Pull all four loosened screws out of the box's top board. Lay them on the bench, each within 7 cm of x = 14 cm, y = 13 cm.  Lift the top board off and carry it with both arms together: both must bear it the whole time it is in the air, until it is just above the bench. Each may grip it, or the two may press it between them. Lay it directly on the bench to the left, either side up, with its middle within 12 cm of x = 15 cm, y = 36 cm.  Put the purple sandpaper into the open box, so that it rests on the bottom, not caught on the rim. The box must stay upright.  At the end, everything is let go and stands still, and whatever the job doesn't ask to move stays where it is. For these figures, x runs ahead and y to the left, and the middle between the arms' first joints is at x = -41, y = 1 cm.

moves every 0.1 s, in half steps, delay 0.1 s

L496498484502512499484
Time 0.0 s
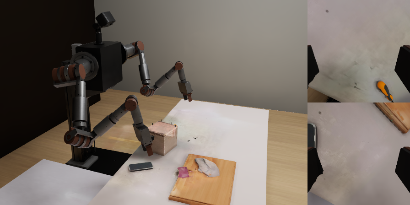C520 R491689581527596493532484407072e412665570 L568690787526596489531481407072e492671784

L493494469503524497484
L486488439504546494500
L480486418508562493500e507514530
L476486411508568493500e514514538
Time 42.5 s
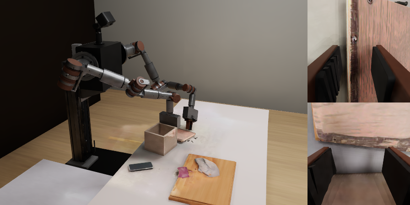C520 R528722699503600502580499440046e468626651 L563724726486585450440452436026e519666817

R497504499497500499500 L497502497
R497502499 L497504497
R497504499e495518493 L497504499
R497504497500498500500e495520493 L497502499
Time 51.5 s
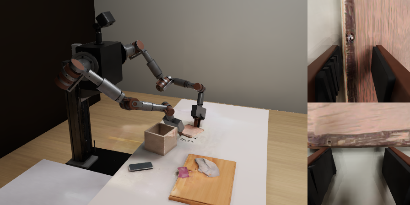C520 R545729719536587535570500429046e458645648 L580728744483587453439453436027e528658820

R493484498
R497490499e499506492
hold
hold
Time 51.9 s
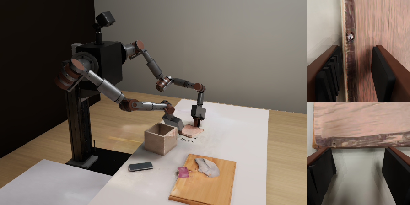C520 R544726719536587535570500428046e458647646 L580728744482587453439453436027e528658820

hold
R504482499 L503498509
R508464497 L505496519
R515426494 L508496527
R521394492 L509498529
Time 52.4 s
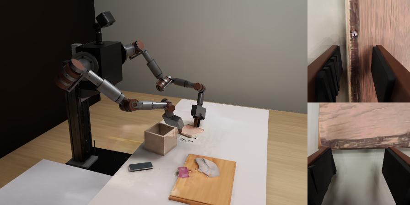C520 R543722718534587535570501428046e459646644 L580728746482586453439453436027e528658822

R528382477 L507492530
R528384462 L504486528
R529412434501528502500 L497460527
R528440413503558508500 L489434528
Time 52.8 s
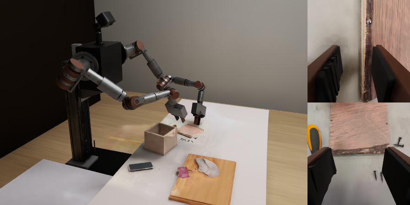C520 R549698712536587534567501425046e463642637 L581725752482586453439453437027e528658826

R525470388503566509500 L485420529
R524486374503568509500 L484414532
R521496366503570509500 L487420528e494500524
R518498370503572509500 L488428526e495500515
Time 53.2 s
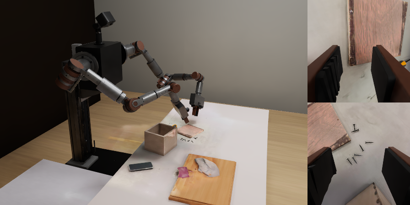C520 R554692688542589516522507403046e465642628 L578708758482586453439453437027e528657834

R511504368503572509500 L491450516
R505506368503572509500 L495470508
R496512369502570510526 L500488504
R491516371503570509526
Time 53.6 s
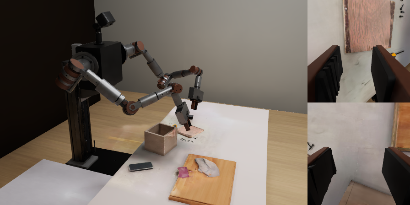C520 R555693660538592496468510406055e464643622 L576699761482586453439453437027e527657836

R484520371504570511508
R478524372504568511500
R471528376503566509500
R465534376503566509500
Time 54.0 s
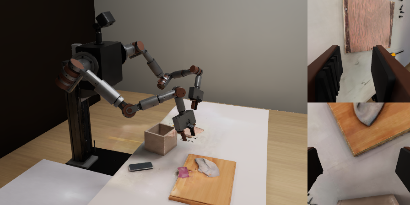C520 R551697633525595482424508435072e464644616 L576698761482586453439453437027e527657837

R459538379503564509500
R456538382503564509500
R463542405503556509500
R470544426503548508500
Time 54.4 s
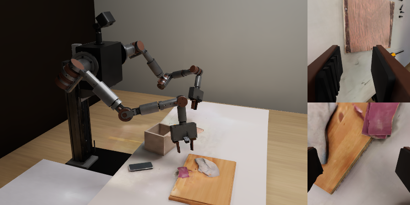C520 R543705608508597477403503478072e462645609 L576698761482586453439453437027e527657837

R481552456501524504500
R492556479
R494546489
R495534498
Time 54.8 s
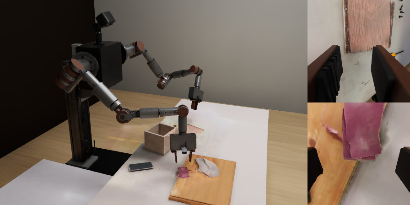C520 R540715600502597477400501494072e461646608 L576698761482586453439453437027e527657837

R498518501e500504513
R498506501e502500512
hold
hold
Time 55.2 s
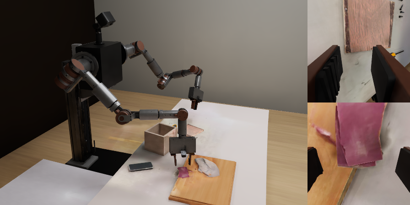C520 R539719599502597477400500494072e461647609 L576698761482586453439453437027e527657837

hold
R502502499
R502504499
R499504498
R499504498
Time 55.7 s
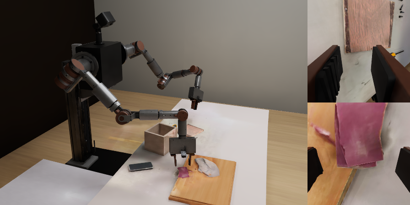C520 R539719599502597477400500494072e461647609 L576698761482586453439453437027e527657837

R499504498
R499504498
R502504499501502502500
R500504500
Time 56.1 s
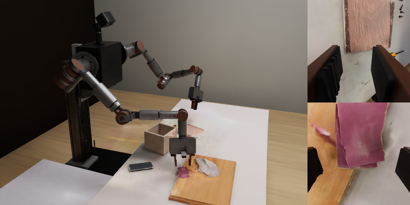C520 R539721599501597477400500494072e461647609 L576698761482586453439453437027e527657837

R498506501
R502504499
R499504498
R499504498
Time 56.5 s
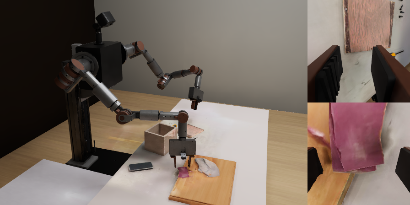C520 R539722599500597477400499495072e461647609 L576698761482586453439453437027e527657837

R500504500
R500504500
R501504497
R501504497
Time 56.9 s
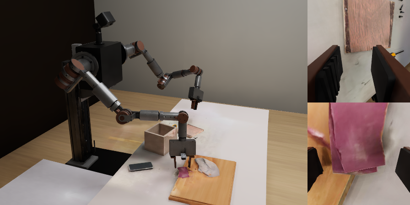C520 R539723599500597477400499495072e461647609 L576698761482586453439453437027e527657837

R500504500
R500504500
R500504500
R500504500
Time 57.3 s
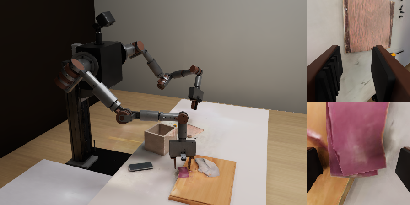C520 R539724598500597477400499495072e461647609 L576698761482586453439453437026e527657837

R501504502
R501504502
R500504500
hold
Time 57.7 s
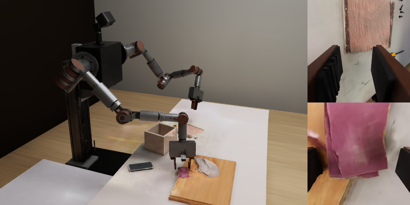C520 R539724598500597477400499495072e461647609 L576698761482586453439453437026e527657837

hold
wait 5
R500502500500500500460
R500502500500500500460
R500500500500500500460
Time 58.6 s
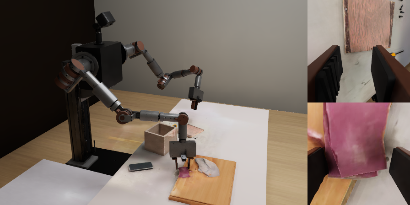C520 R539725598501597477400500494059e462647609 L576698761482586453439453437026e527657837

R500500500500500500460
R500500500500500500460
R500494500
R500488500
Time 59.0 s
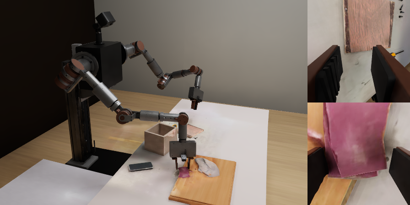C520 R539724598501597477400500494059e462647609 L576698761482586453439453437026e527657837

R500480500
R500474500
R502470499
R502470499
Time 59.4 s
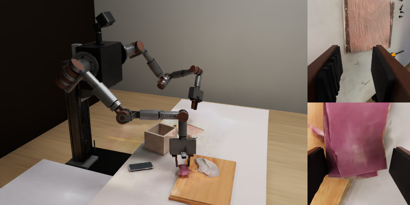C520 R539720599501597478400499495059e462647609 L576698761482586453439453437026e527657837

R502482499
R502496499
hold
hold
